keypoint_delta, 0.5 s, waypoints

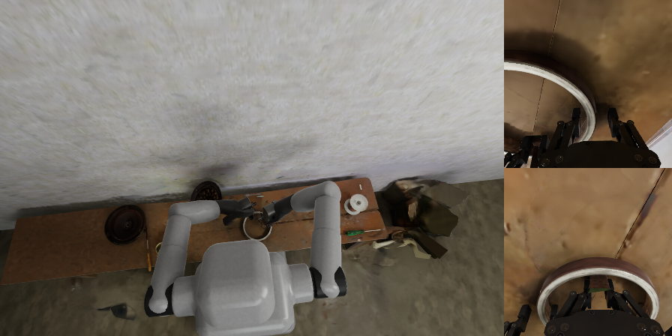R 53 1373 258, -8 100 -4, 47 0 -88, 17. L -28 1374 306, 12 99 8, -44 -2 90, 34. Camera 1393, -1 92 39, 100 1 0

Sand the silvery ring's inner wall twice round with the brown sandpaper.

R500500500508500485493500515 L522500512522500479487499493
